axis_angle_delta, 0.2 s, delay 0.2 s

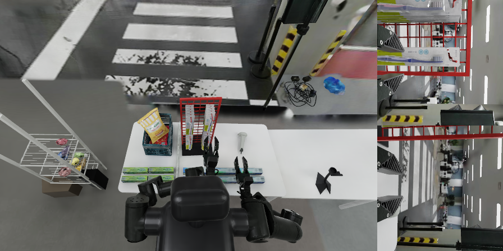R 443 -327 200, 100 0 -1, 0 -100 0, 36. L 474 -107 422, 100 -8 3, -8 -100 0, 37. Camera -89 33 1429, 54 0 -84, 1 -100 1

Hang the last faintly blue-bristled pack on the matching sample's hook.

right rotation: -0.75 0.66 0.11 0.1; gripper: 3.7
left position: -0.1 0.2 -0.2; rotation: 0.91 -0.03 0.42 0.3; gripper: 3.7
